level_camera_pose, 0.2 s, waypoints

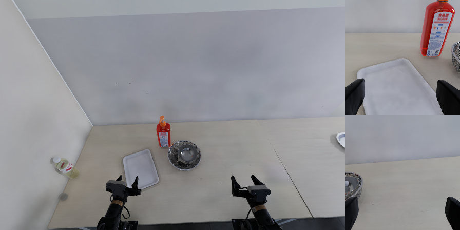R 325 744 287, -8 19 98, 99 12 6, 101. L -243 762 298, 9 31 95, 100 -3 -8, 80. Camera 948, -2 72 70, 100 3 0
R581686322492519598599512506101 L439690325509531595600497492080

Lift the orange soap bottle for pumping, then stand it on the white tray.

L441684333511525596599497489080
